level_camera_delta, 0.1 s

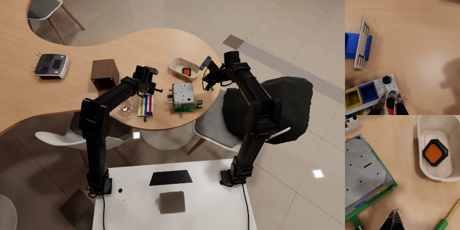R 151 770 610, -58 71 40, 56 0 83, 0. L -127 851 619, 21 81 54, 94 0 -35, 9. Camera 927, -1 88 47, 100 1 0

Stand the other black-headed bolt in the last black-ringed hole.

R500500500500500500500 L500510500500500500491
